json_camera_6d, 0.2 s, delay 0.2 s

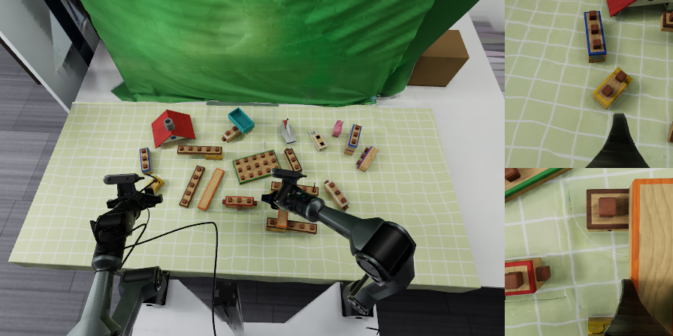R 102 110 961, 4 19 98, 99 12 -7, 31. L -323 71 884, -6 -26 96, 99 -10 4, 45. Camera 977, 0 -46 -89
{"right": {"position": [0.102, 0.110, 0.961], "rotation": [0.130, -0.974, 0.185, 0.991, 0.119, -0.068], "gripper": 0.031}, "left": {"position": [-0.323, 0.071, 0.884], "rotation": [-0.090, -0.959, -0.269, 0.994, -0.104, 0.038], "gripper": 0.045}}

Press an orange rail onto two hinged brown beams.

{"right": {"position": [0.113, 0.137, 0.978], "rotation": [0.137, -0.958, 0.252, 0.986, 0.107, -0.128], "gripper": 0.000}, "left": {"position": [-0.323, 0.071, 0.884], "rotation": [-0.090, -0.959, -0.269, 0.994, -0.104, 0.037], "gripper": 0.046}}
